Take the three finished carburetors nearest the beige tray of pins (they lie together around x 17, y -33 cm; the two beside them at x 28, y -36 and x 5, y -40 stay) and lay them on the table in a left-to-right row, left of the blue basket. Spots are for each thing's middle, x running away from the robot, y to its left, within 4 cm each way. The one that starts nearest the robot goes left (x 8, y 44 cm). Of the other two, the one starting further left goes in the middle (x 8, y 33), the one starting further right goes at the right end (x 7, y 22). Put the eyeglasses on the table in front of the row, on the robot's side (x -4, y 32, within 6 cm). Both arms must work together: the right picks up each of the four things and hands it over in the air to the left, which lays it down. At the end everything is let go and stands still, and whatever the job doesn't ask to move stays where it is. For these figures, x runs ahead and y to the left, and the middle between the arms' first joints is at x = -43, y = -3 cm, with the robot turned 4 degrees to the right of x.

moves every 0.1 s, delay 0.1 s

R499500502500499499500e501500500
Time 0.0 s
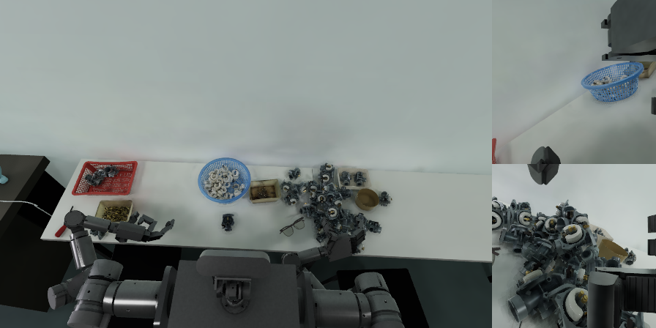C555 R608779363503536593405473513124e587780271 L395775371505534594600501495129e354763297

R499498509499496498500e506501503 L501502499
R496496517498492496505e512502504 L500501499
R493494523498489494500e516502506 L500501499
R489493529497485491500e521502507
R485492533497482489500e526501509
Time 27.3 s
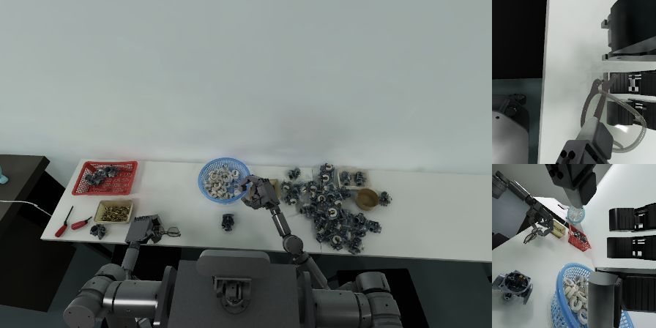C555 R500751387405530493507497400026e581777283 L395812368546589500462520590013e414773253

L495494507500500501517
L495492507500500500522
L495491507500500500517
L494491508500500501532
L494490508500500501526
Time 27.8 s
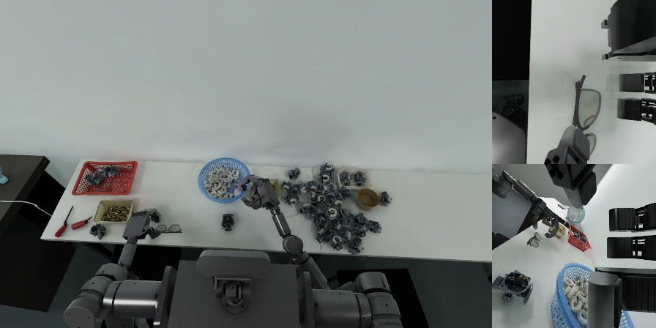C555 R500751387405530493507497400026e581777283 L393808372546589500462520590057e410775255

L494490508500500500510
L496493505
L496492505500500501523
L495490507500500501523
L495489507500500501509
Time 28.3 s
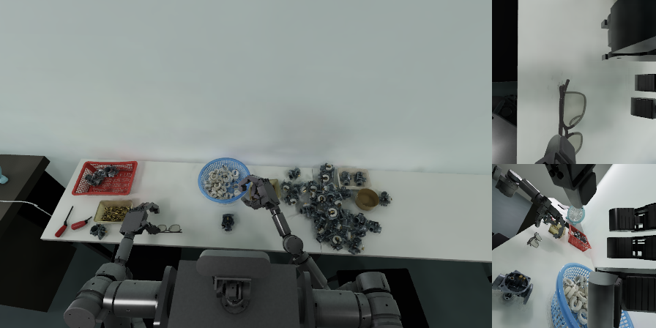C555 R500751387405530493507497400026e581777283 L391803376546589500462520590091e405776257

L497493504
L497493503500500500514
L497489504500500500514
L498492503500500501506
L499498501
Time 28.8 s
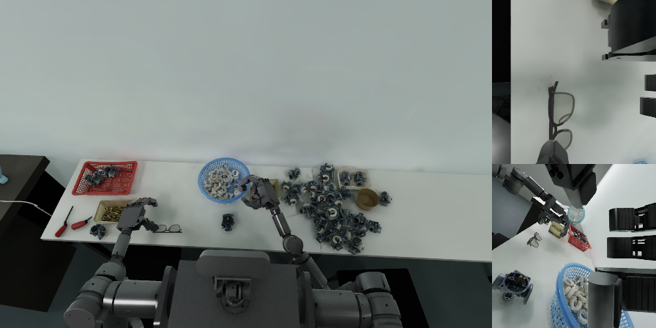C555 R500751387405530493507497400026e581777283 L389798378546589500461520590108e402777259

hold
hold
hold
R500500500500500500540
R500500500500500500540
R500501499500500500519
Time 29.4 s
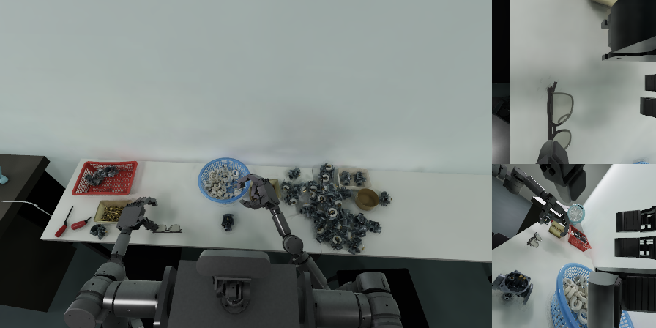C555 R500751387405530493507497400057e581777283 L389797378546589500461520590108e401777259

R500500500500500500506
hold
hold
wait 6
R500502500e503500501
R501505500501500498500e505501502
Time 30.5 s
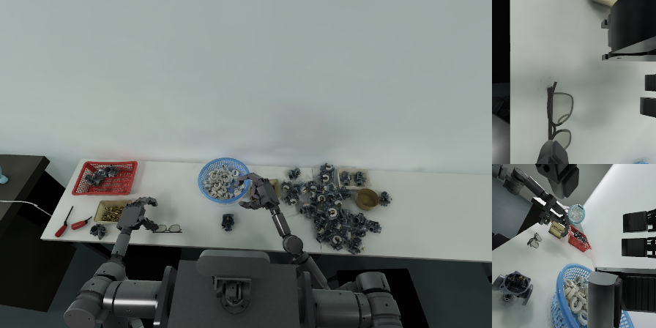C555 R500751387405530492507497400068e581777284 L389797378546589500461520590108e401777259

R503510502501501495500e505501502
R503515502501501493500e507501502
R504518502501500492500e509501503
R506522503502501489500e511501504
R508524504503501488500e513501504
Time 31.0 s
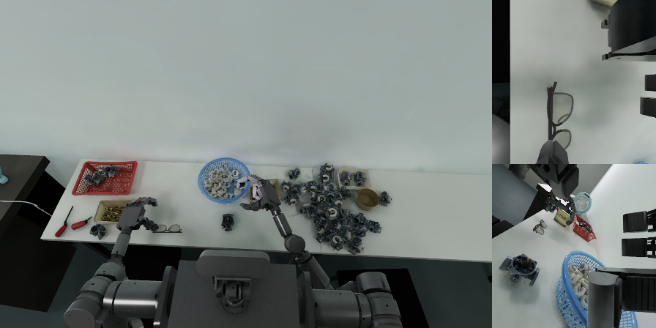C555 R502759388409542495505498400068e585778285 L389797378546589500461520590108e401777259

R510527504503500488500e515501505
R513530505504501485500e516501506
R516531507504502483500e518500506
R518529507504501484500e519499507
R521529507505500484500e519499507
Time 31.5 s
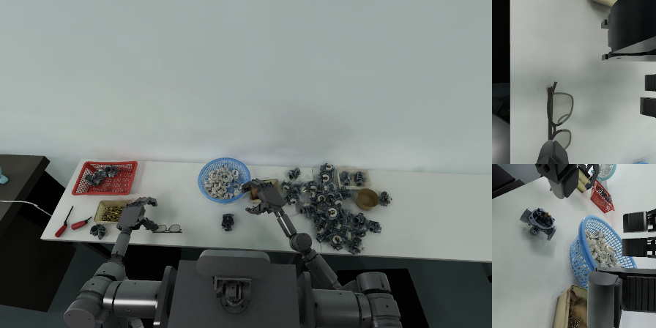C555 R509774391425566500503504400068e594778287 L389797378546589500461520590108e401777259

R524529509505501483500e520498506
R527528510506501482500e521497507
R529525511506501483500e517497504
R530522511507501482500e520496506
R532519512507501482500e521495507
